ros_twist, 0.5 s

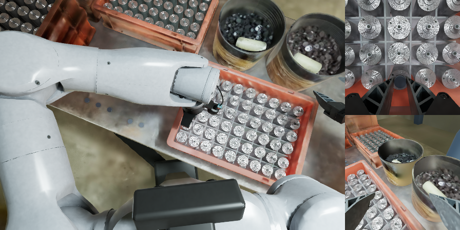R 252 -408 279, 76 29 -58, 35 -94 -1, 78. L 262 -67 116, -4 -8 -100, -89 46 0, 17. Camera 112 12 803, 20 -2 -98, -11 -99 0

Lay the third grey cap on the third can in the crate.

right_twist: {linear: {x: 0.000, y: 0.000, z: 0.000}, angular: {x: 0.00, y: 0.00, z: 0.00}}
right_gripper: {position: 0.078}
left_twist: {linear: {x: -0.001, y: -0.001, z: -0.009}, angular: {x: 0.00, y: 0.00, z: 0.00}}
left_gripper: {position: 0.032}
